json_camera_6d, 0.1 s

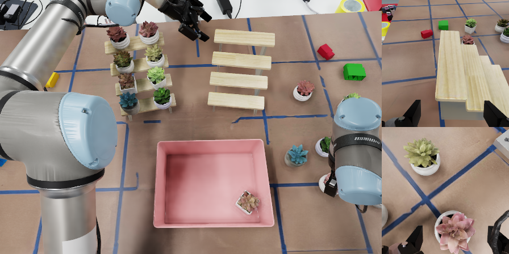R 429 158 713, 33 59 74, -63 72 -29, 84. L 59 -317 802, 79 34 52, -13 91 -40, 80. Camera 802, -4 -41 -91
{"right": {"position": [0.429, 0.158, 0.713], "rotation": [0.707, 0.369, -0.603, -0.627, 0.721, -0.294], "gripper": 0.084}, "left": {"position": [0.059, -0.317, 0.802], "rotation": [0.603, -0.244, -0.760, -0.132, 0.908, -0.397], "gripper": 0.080}}

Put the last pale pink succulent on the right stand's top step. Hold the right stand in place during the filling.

{"right": {"position": [0.429, 0.167, 0.728], "rotation": [0.707, 0.367, -0.604, -0.627, 0.720, -0.296], "gripper": 0.084}, "left": {"position": [0.066, -0.313, 0.808], "rotation": [0.603, -0.247, -0.759, -0.132, 0.907, -0.400], "gripper": 0.080}}
